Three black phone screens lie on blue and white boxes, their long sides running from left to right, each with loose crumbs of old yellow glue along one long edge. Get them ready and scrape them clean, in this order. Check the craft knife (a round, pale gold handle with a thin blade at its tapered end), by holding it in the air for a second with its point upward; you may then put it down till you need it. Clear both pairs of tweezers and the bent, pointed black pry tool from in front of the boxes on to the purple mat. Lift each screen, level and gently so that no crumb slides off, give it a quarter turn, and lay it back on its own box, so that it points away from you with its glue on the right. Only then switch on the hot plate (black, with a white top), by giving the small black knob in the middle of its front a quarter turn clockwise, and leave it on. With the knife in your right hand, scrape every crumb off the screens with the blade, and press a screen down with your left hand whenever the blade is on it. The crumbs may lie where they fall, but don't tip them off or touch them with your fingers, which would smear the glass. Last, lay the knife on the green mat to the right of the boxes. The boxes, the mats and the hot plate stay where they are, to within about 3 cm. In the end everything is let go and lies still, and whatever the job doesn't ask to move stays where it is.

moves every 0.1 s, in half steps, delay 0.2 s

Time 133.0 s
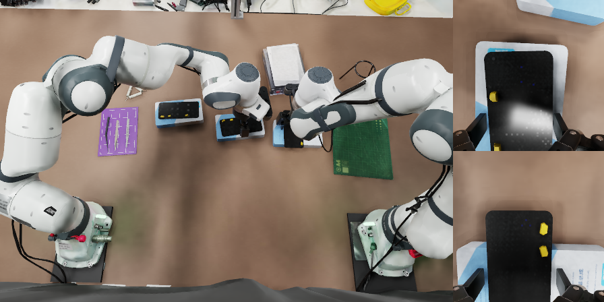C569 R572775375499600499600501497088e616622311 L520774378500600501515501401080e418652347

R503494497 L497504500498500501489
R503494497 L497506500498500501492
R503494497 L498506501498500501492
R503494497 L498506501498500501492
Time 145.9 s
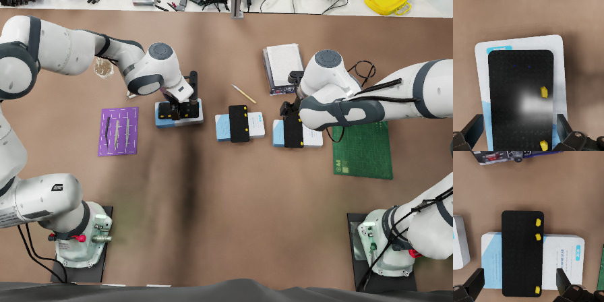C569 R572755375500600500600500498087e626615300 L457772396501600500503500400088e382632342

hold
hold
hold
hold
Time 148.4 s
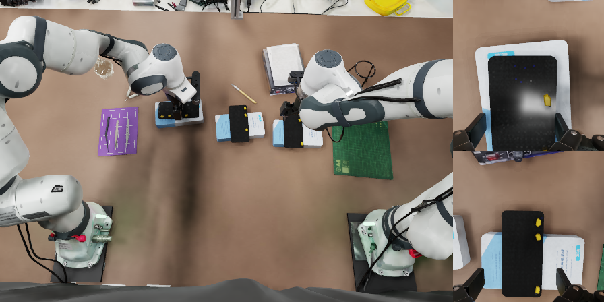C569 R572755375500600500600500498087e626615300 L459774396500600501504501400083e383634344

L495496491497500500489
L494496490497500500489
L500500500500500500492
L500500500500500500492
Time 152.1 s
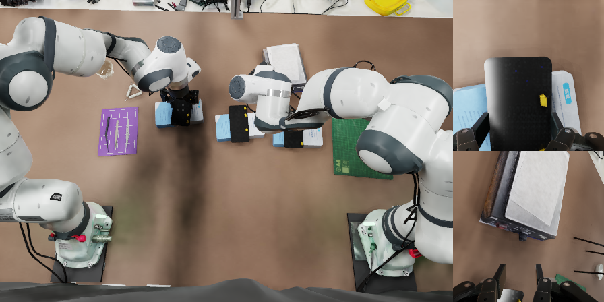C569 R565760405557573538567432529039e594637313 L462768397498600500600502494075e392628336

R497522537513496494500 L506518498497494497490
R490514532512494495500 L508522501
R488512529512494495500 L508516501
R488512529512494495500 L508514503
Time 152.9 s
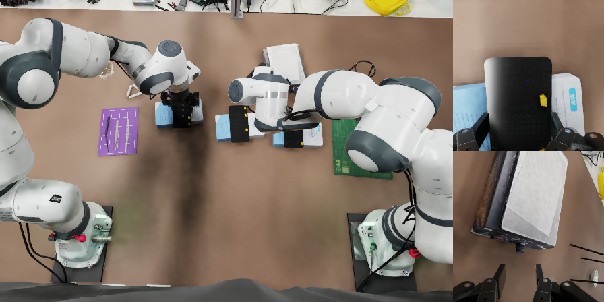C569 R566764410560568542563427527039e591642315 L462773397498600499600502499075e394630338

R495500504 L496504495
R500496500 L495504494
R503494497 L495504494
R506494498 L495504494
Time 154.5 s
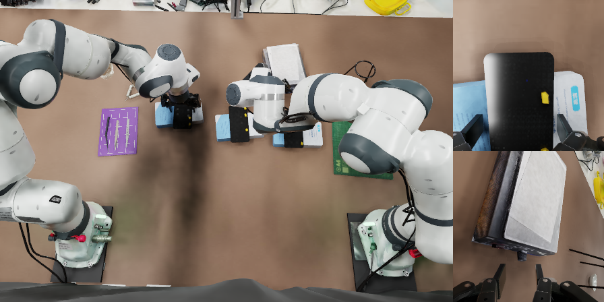C569 R565764412561566544562426526039e589645315 L462774396499600499600501499088e394630339

R503502495 L496498498
R505502496
hold
hold
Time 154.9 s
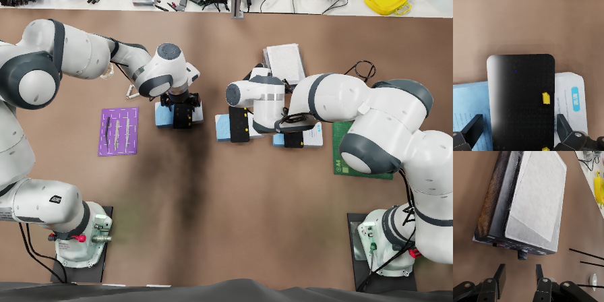C569 R565764412561566544562426526039e589644315 L461773396499600500600501499088e394630338

hold
hold
hold
hold
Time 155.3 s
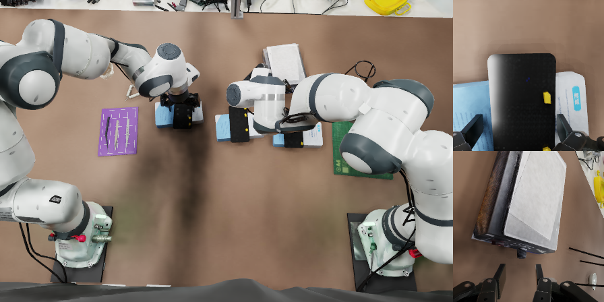C569 R566764411561566544562426526039e590644315 L461774396498600499600502499088e394630338

R508512509500498503500
R517524517
R517522517
R520526520
R517526523501496502500
R513526521
R510526521
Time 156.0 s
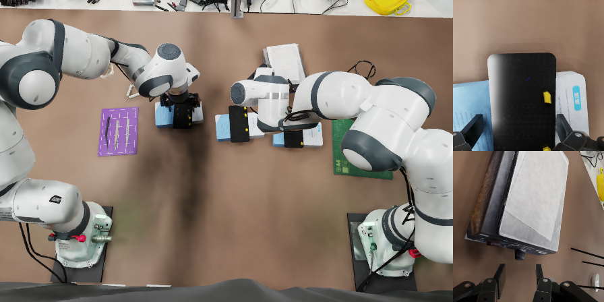C569 R569767413560567543563427527039e591644316 L461774396498600499600502499088e394630338

R510526521
R507524520
R507526523
R507528523
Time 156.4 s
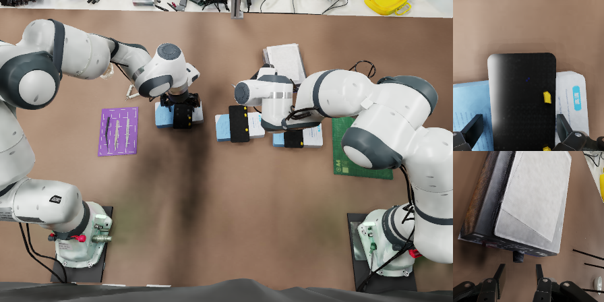C569 R571769414559568543563427528039e591644317 L461774396498600499600502499088e394630338

R506530526
R505526525
R501522523
R498518520
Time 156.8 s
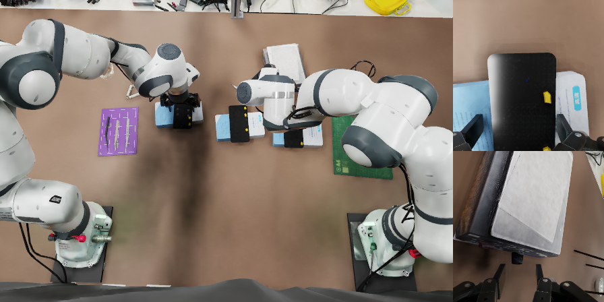C569 R573770414559568543563428528039e591644318 L461774396498600499600502499088e394630338

R496516520
R496516520506498498500
R496516520506498498500
R496516517
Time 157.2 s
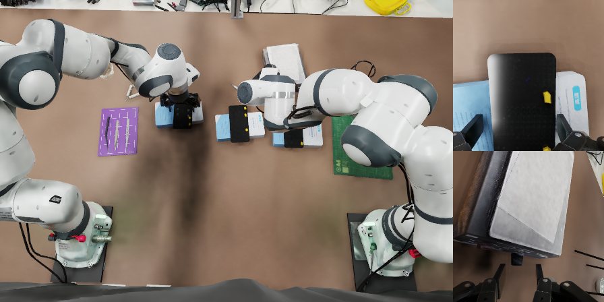C569 R573771415559568543563428528039e591645318 L461774396498600499600502499088e394630338

R495510515
R492504512
R491498508
R493496504
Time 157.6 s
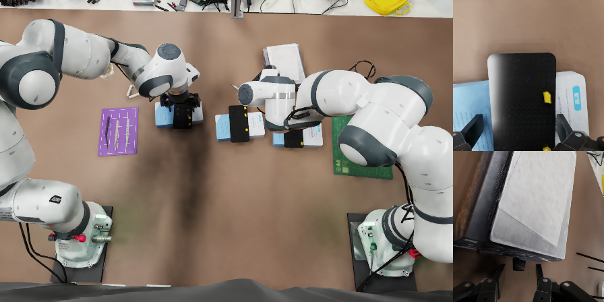C569 R574773417559567544562427527039e590647319 L461774396498600499600502499088e394630338

R497494500
R503496497
R505496496
R506498495
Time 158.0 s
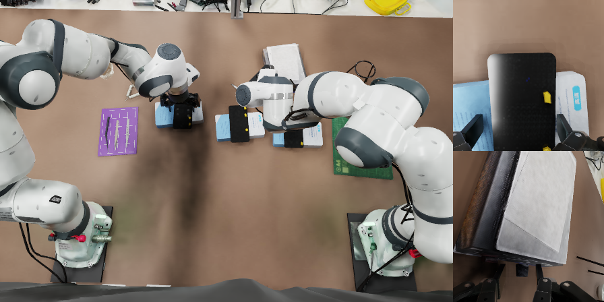C569 R572773418559567546562426527039e589648319 L461774396498600499600502499088e394630338

R505498496
R503498495
R503498495
R502500496
R502500496
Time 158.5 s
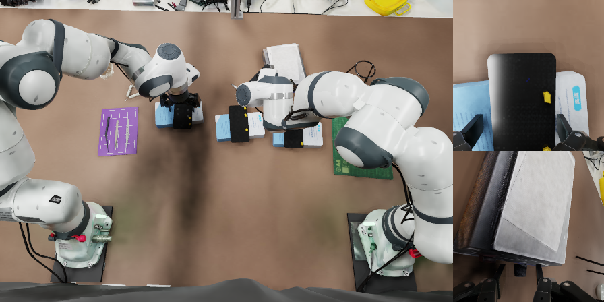C569 R573773418560566545562426527039e589648319 L461774396498600499600502499088e394630338

R500500494
R499500496
R500500497
R499500496
R499500496
R500500497498500501460
R500500497498500501460
R503498497498500501462
R503498497498500501478
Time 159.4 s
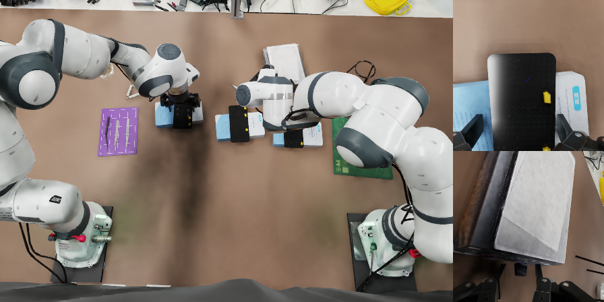C569 R572773417560566545562426527022e589648319 L461774396498600499600502499088e394630338

R500500497498500501483
R500500497498500501483
R500500497498500501483
R500500497
R500500497
R500500497
R500500497
R500500497
R500500497
R500500497
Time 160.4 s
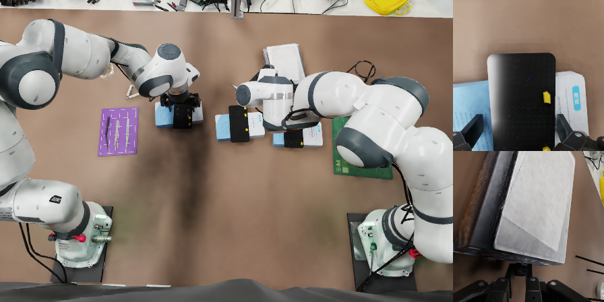C569 R573773417560566545562426527017e589648319 L461774396498600499600502499088e394630338

R502500496
R500500497
R500500497
R500500497
R502500496
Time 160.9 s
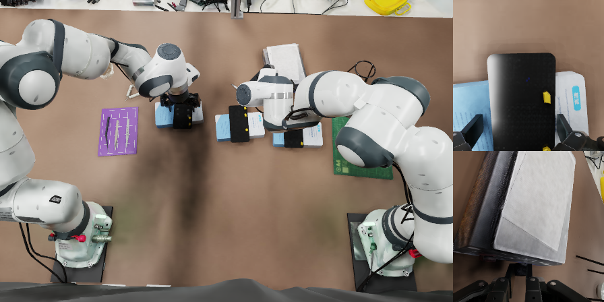C569 R572773417559567545562427527017e590647319 L461774396498600499600502499088e394630338

R500500497498502507490 L500482500
R500500497498504513490 L500464500
R500500497497508524490 L500444500
R500500497496510532490 L494430502
R500500497498510528490 L487440500
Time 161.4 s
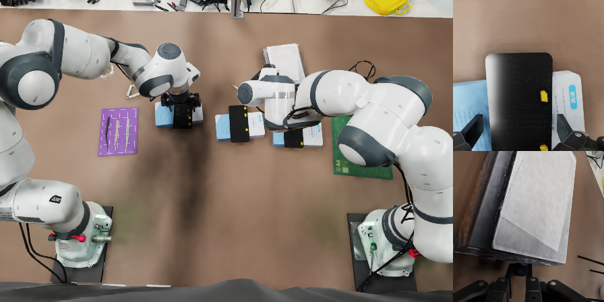C569 R572773417557570544566430527017e591646319 L463771396500600500600500500088e394629337

R500500497498510528490 L484444500
R500500497498510525490 L485454497
R500500497498510525490 L486460493
R500500497498510523490 L486464493
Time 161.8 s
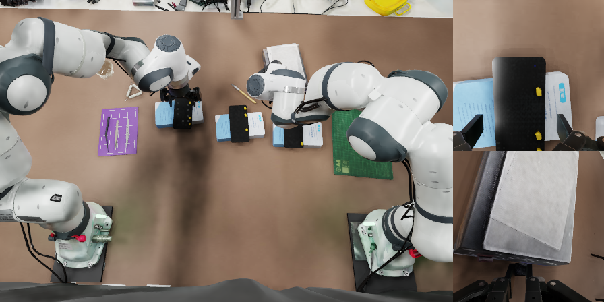C569 R572773417548577541575439526017e595642320 L463764397499600501600501501088e393626333

R500500497498510520490 L486468493
R500500497500510518490 L486470493
R500500497500510518490 L486472496
R500500497498510520490 L486472496
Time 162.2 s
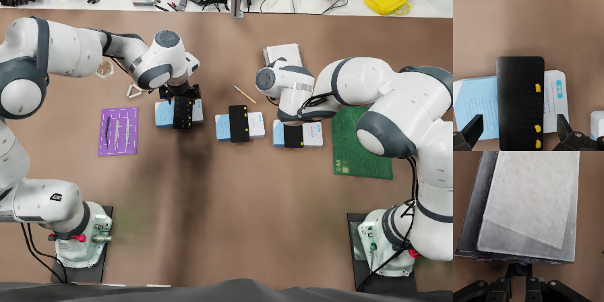C569 R572773417539583539583450524017e600639321 L463759396499600500600501501088e393624330

R500500497498510520490 L486472496
R500500497499508514490 L486478496
R500500497498512523490 L488482495
R499500496498514531490 L488488495
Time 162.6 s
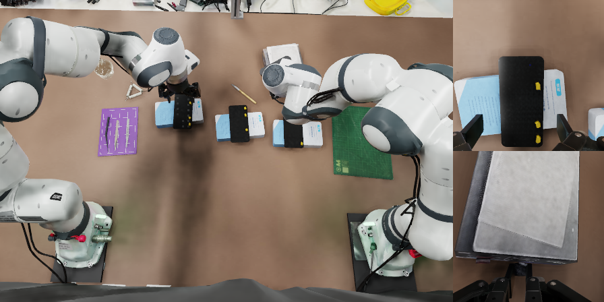C569 R572773417533587537588457522017e602637322 L463757396499600500600501501088e392623329

R497500497495518541490 L488490495
R497500497495518546490 L488492495
R497500497495518546490 L489492496
R497500497495516546490 L490492498
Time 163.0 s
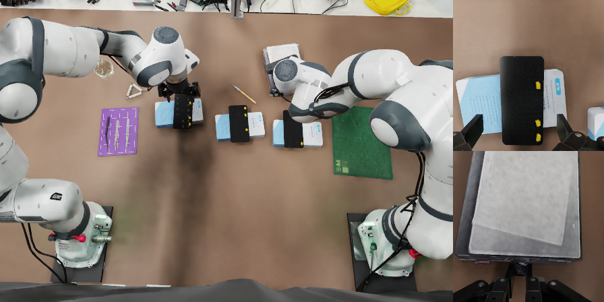C569 R572773417519592534595475516017e608635323 L462756396499600500600501500088e392622328

R497500497494516545490 L493494498
R497500497494516545490 L496496498
R497500497494516545490
R497500497495516546490
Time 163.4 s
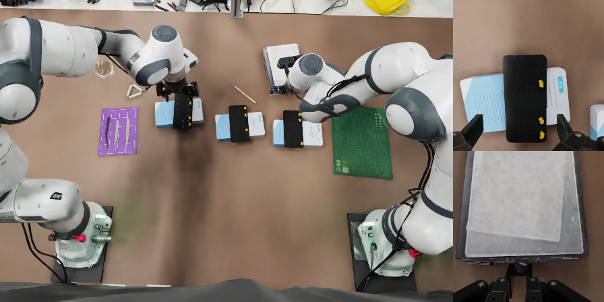C569 R571774417500595532599496510017e615633327 L461755396499600499600501499088e392622327

R497500497495516546490
R496500498495516546490
R494500502495516546490
R491500508496516548490
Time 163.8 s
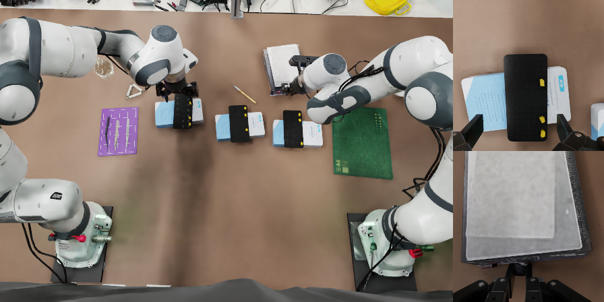C569 R571774416480593530598520503017e627633332 L461755395498600499600502499088e392621327

R489500512495518549490
R488500513496518551490
R486498514496518551490
R485498516496516548490
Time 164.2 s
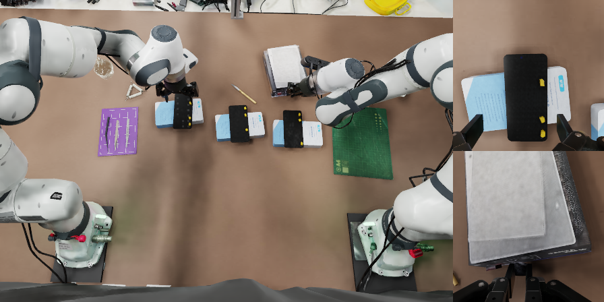C569 R572773415462588530591541496017e643637338 L461755395498600499600502499088e392621327

R486498514497514539490
R486498514499512533490
R486500514499508524490
R486500514500506516490
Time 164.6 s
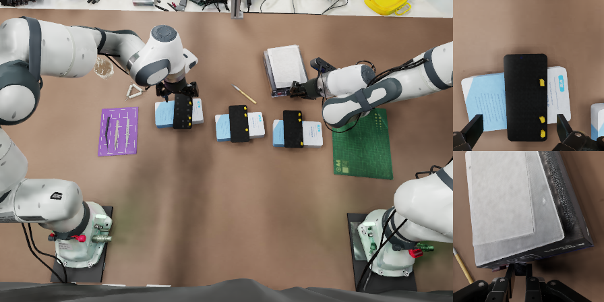C569 R572773415448580531581557489017e658645343 L461755395498600499600502499088e392621327

R487500516499504511490
R487500516501502510490
R487500516501502510523
R487500516501502510523
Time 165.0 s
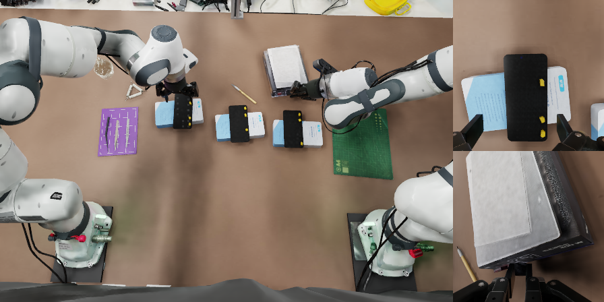C569 R571773415445577532578561487017e662648344 L461755395498600499600502499088e392621327

R487500516499502508523
R492502515500502506514
R502506514
R508508512
